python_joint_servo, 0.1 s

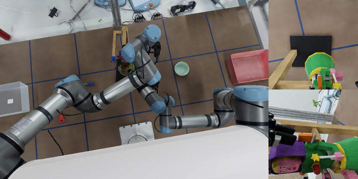R joints 13 -62 115 -53 44 127, 451 -32 342, 85 38 -36, -32 -17 -93, 31. L joints -39 -177 -69 -52 -105 45, 533 -76 383, 7 25 -97, -98 22 -2, 21. Camera 155 -8 1347, 18 -3 -98, -18 -98 -1
right.servo_j([0.231, -1.081, 2.008, -0.917, 0.764, 2.216])
right.gripper.move(0.031)
left.servo_j([-0.684, -3.095, -1.212, -0.902, -1.838, 0.790])
left.gripper.move(0.021)

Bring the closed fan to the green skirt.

left.servo_j([-0.696, -3.138, -1.202, -0.865, -1.844, 0.800])
